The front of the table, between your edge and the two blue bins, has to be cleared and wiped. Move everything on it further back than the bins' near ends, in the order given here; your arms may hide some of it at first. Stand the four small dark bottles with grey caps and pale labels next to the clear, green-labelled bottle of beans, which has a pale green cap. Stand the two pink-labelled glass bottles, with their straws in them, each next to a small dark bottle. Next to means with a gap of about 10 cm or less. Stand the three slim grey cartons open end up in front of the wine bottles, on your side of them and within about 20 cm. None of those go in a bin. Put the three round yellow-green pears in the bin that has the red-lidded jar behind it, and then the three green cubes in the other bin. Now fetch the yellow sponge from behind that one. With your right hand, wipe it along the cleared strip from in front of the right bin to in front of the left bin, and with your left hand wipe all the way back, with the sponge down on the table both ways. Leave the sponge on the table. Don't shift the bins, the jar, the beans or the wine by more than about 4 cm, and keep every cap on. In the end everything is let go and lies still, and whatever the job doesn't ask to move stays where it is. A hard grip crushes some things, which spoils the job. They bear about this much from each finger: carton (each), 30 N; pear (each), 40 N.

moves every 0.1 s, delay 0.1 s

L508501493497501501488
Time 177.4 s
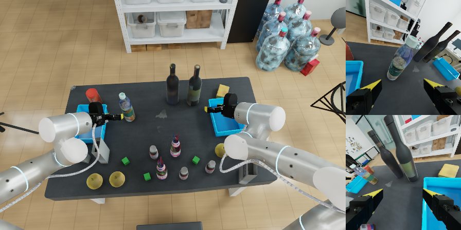C560 R550751406442559557582540542085e625657281 L425757396548564560587459473085e346673266

L516503486495503503488
L530502475491507508493
L538502467486509511500
L545497465486513516500
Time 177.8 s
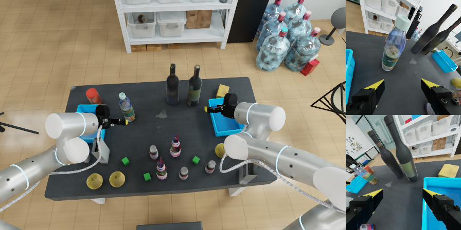C560 R550751406442559557582540542085e625657281 L434761387547574547588461474073e351669266

L548497464485516520500
L552496465486518523500
L554495467488519524500
L556497467491520524500
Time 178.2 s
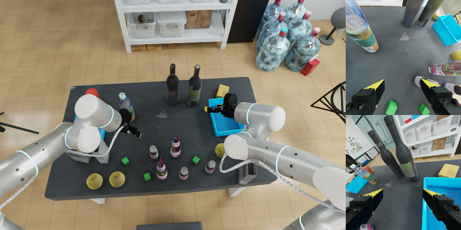C560 R550751406442559557582540542085e625657281 L454763368526596512590481460073e368660270

L556499466494520523500
L549500471496516517500
L542500477498512512500
L522501489500506506500
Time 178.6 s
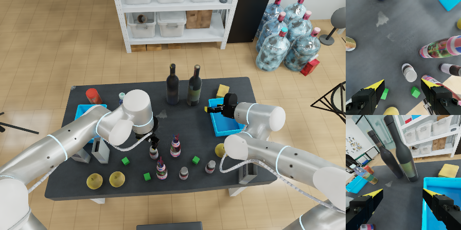C560 R550751406442559557582540542085e625657281 L472764356501600500581499442073e385656278

L510500497500503502500
hold
hold
hold
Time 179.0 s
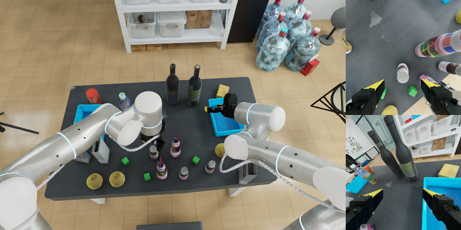C560 R550751406442559557582540542085e625657281 L474763356500600500580500440073e389656279

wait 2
L500509500
L500518500
L499536498
L498549497
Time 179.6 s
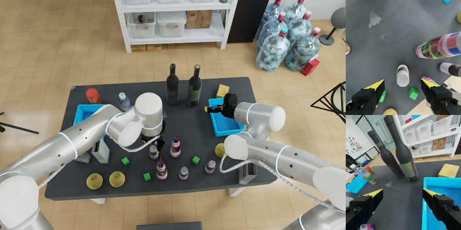C560 R550751406442559557582540542085e625657281 L475769357501600501580500440073e390658282

L497551495
L497547495
L498535496
L498525496
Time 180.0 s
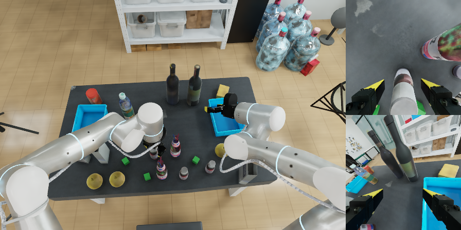C560 R550751406442559557582540542085e625657281 L475786356500600500580500440073e391662287

L499513498500499500492
L499506499500499500492
L499503499500500500484
L499502500500500500484
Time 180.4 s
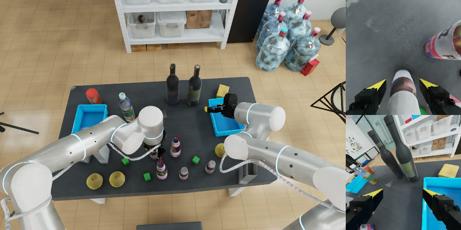C560 R550751406442559557582540542085e625657281 L474789356500600500580500440060e392664289

L499501499500500500484
L500501499500500500484
L500501500500500500484
L500501500500500500484
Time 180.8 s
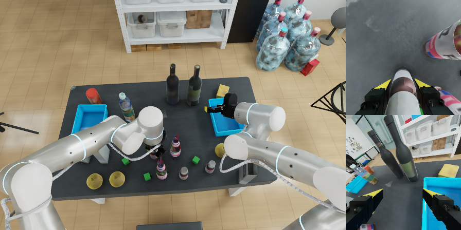C560 R550751406442559557582540542085e625657281 L474789356500600500580500440044e392664289

L500501500500500500492
L499491501500502500492
L498481502500504500492
L492473520500513500490
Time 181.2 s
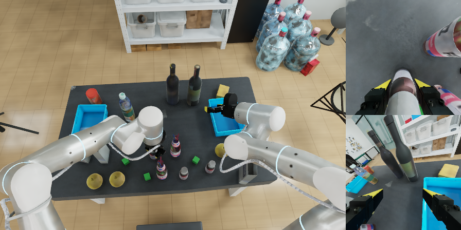C560 R550751406442559557582540542085e625657281 L473788355499600499578500438044e391664289

L488469537501521499490
L480475555502527498490
L474483562502533498490
L471491565501534499490
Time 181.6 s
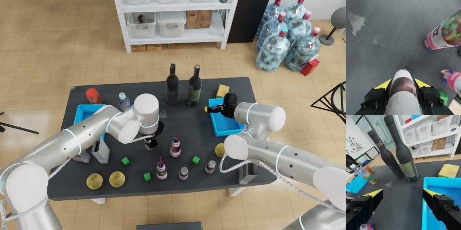C560 R550751406442559557582540542085e625657281 L465779372499600499542500409044e389666290

L472495564501534499490
L476503559501528499490
L478509553500524499490
L487519533500515499490
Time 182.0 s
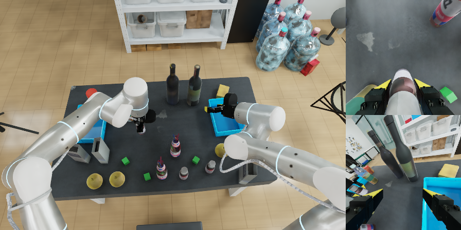C560 R550751406442559557582540542085e625657281 L453780394499600499493499400044e387674297

L495525518501506499490
L500523505500504500490
L502517500
L502507500
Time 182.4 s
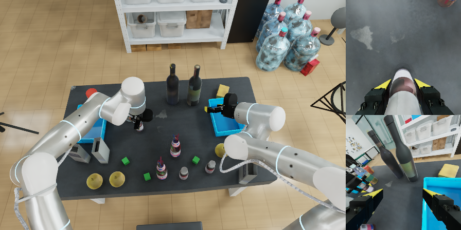C560 R550751406442559557582540542085e625657281 L451789398500600500488500401044e387679301

hold
hold
hold
R507501498498502499487 L500499501500500500528
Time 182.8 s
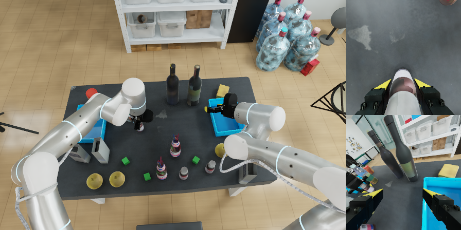C560 R550751406442559557582540542085e624656281 L451789398500600500488500401044e387680301

R514502496497504498487 L500498500500500500528
R524503493495508497493 L500488500500500500518
R531505489492511496500 L500477500
R536506485490512494500 L502456502
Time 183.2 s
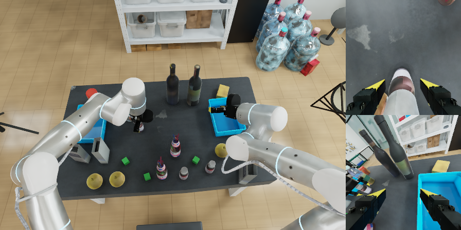C560 R557753404450565557586541529073e620651277 L451787397499600499488499401070e387678300

R539505484489514493500 L502441504
R543505479487517492500 L496432502502499499500
R544506474484520491500 L488430498502498499500
R546506465480522490500 L471439490502497499500
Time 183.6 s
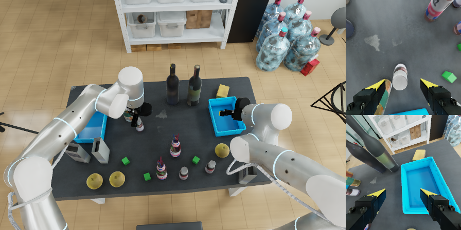C560 R573758395470581551594535499073e607642269 L449765395499600498489498401070e385670293

R547505459477524490500 L459447484502497499500
R542503454477523492500 L448458476501496499500
R536501453478521493500 L444465474501496500500
R528501451479519495500 L440469471500496500500
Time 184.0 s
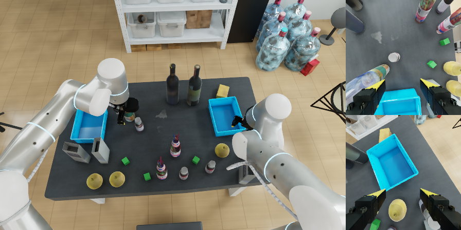C560 R590763375494597523589516458073e591635260 L432748387500600500493500400070e375662279

R523501451481517496500 L441471471500495500500
R515501460486512498500 L440471471501495499500
R510501468491508499500 L441472471501496499500
R505500483496504500500 L441472470500495500500
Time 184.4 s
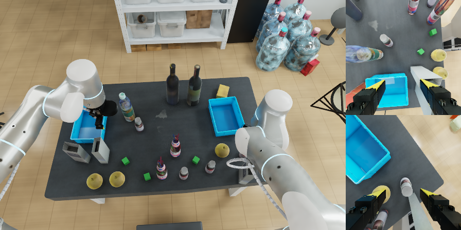C560 R597764357500600501580501440073e586633256 L410738375500600500498500400070e364656262

R502499494 L441473471500495500500
L442472472501496500500
L443472472501496499500
L453477477501497499500
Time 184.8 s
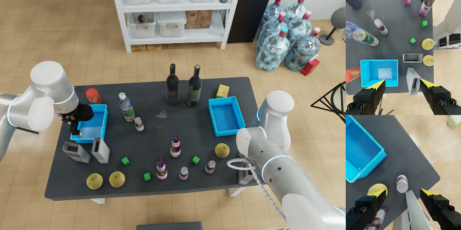C560 R597764356500600501580500440073e585632255 L388728363500600499503499400070e356655246

L461481482501497500500
L479490489
L493495496
hold
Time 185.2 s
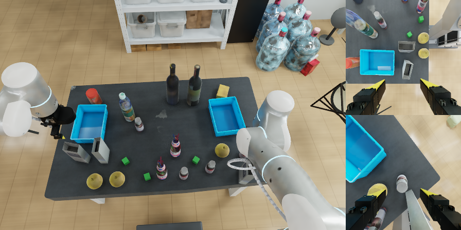C560 R597764356500600500580500440073e585632255 L379724358500600500506500400070e353655237

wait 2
R500510501
R500518501
R499535499
R499547499
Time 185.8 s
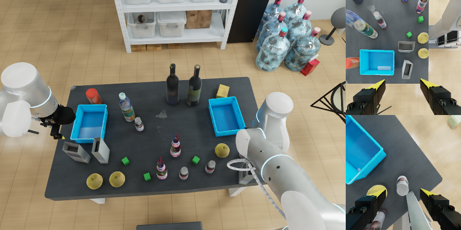C560 R597770358500600502580502440073e585634260 L379724358500600500506500400070e353655237

R499550495
R500547494
R499535496
R499525496
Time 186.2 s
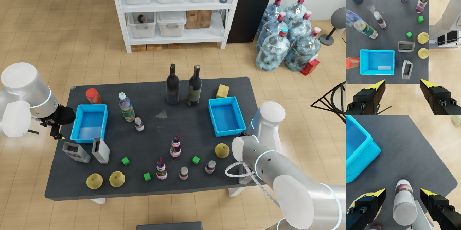C560 R597787357500600501580501440073e585638270 L379724358500600500506500400070e353655237

R499513499499500500492
R499507499499500500492
R499502501500500500484
R499501501500500500484
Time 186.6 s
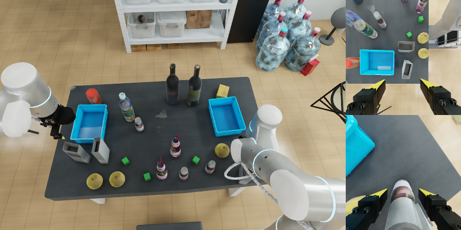C560 R597790356500600500580500440063e585639273 L379724358500600500506500400070e353655237

R499500502500500500484
R499500502500500500484
R500500501500500500484
R500500500500500500484
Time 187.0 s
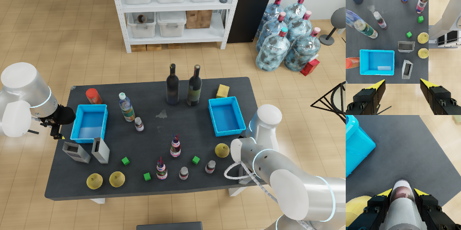C560 R597790356500600500580500440044e585639273 L379724358500600500506500400070e353655237

R500500500500500500492
R499488500500500500492
R499476501500500500492
R489458509502502500490
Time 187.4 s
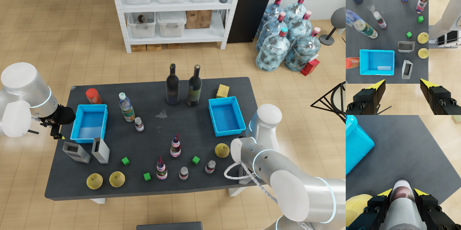C560 R597787355500600498580499440044e585638270 L379724358500600500506500400070e353655237

R479446515502503500490
R461447525503502500490
R449453533503502500490
R439465534502501500490
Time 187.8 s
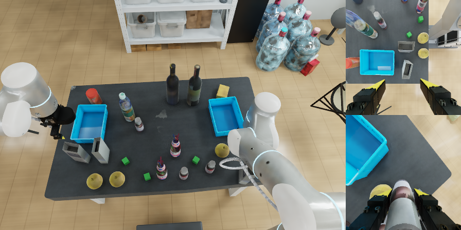C560 R584769360500600497575498434044e581635263 L379724358500600500506500400070e353655237

R434474537503501500490
R433484535502502500490
R433490534501502499490
R433495534501502499490
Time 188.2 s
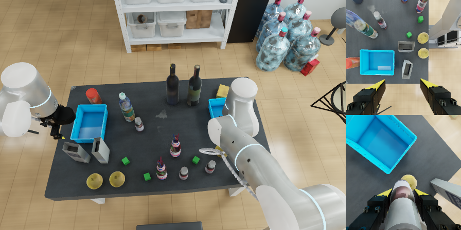C560 R559762372500600499571499430044e571638267 L379724358500600500506500400070e353655237

R432497535501502500490
R433500534501502500490
R433502535501502500490
R432505533501502499490
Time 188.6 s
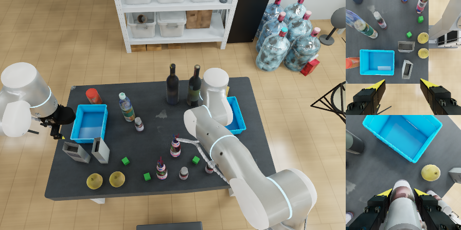C560 R533762383500600499567499425044e558645276 L379724358500600500506500400070e353655237

R432506534501503499490
R431507533501503500490
R432508534501503501490
R433510533501502500490
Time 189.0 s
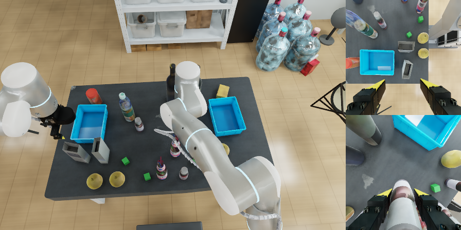C560 R507765394500600499561499421044e545657287 L379724358500600500506500400070e353655237

R433512534501502500490
R432515533501502501490
R432518533502502501490
R438525531502502501490
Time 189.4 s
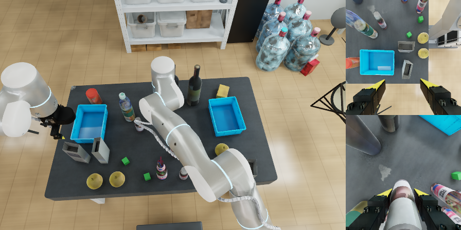C560 R482770405501600499556499417044e533676298 L379724358500600500506500400070e353655237

R443531528501501501490
R460538520501501501490
R473541515
R489533506
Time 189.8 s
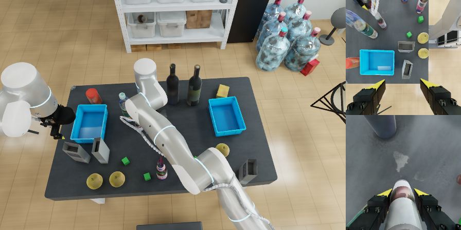C560 R466782411500600500555500416044e526696306 L379724358500600500506500400070e353655237

R496523503
R500509502
R500502501
hold
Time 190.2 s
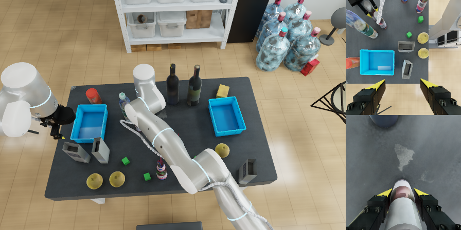C560 R464790412500600500555500416044e525703307 L379724358500600500506500400070e353655237

hold
hold
R500498501500500500527
R500498500500501500527
R500488500500501500518
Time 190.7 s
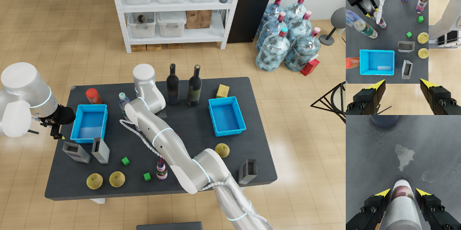C560 R464790412500600500554500416067e525703307 L379724358500600500506500400070e353655237

R501477500
R499454502
R498438503
R496434497502499501500
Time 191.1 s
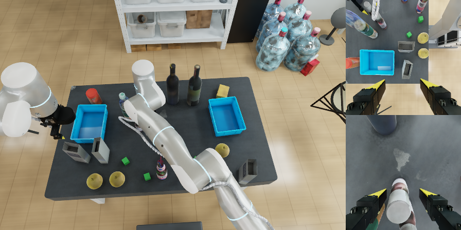C560 R465777411502600498554498416069e526698306 L379724358500600500506500400070e353655237

R497438489502497502500
R499453471501496501500
R502465459500497500500
R506478443498496499500
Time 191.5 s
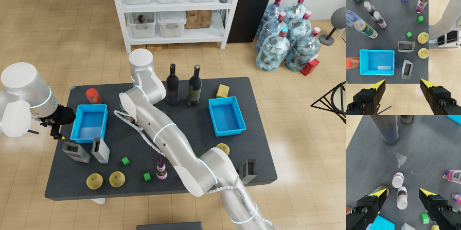C560 R464760405499600501557501418069e528685300 L379724358500600500506500400070e353655237

R508484438499495499500
R512488431499495499500
R513491427499495499500
R521492426498494498500
